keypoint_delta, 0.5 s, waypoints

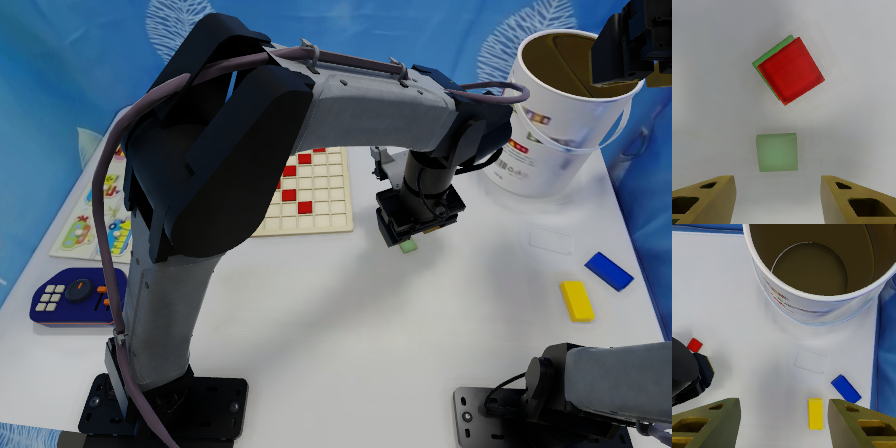R 289 253 344, 0 90 45, 100 1 -4, 44. L 105 511 327, 0 100 8, 93 -3 36, 40. Camera 554, -1 83 55, 100 1 0

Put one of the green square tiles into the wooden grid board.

R500500500495500500504500500 L500509503501501500493499495
